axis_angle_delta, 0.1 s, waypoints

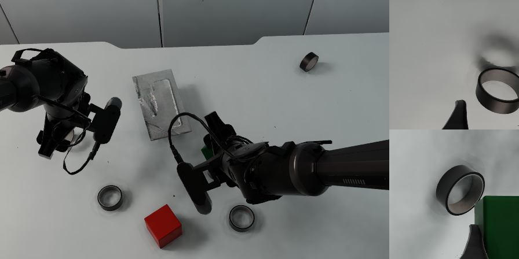R 356 -72 80, 62 6 -79, 70 42 58, 51. L 438 231 75, 27 26 -93, -92 34 -17, 71. Camera 8 7 667, 57 -4 -82, -7 -100 0

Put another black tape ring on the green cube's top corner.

right position: -0.1 0.4 -1.8; rotation: -0.73 -0.11 0.67 4.7; gripper: 3.8
left position: 0.7 0.8 -2.9; rotation: 0.43 -0.43 0.79 0.5; gripper: 7.1
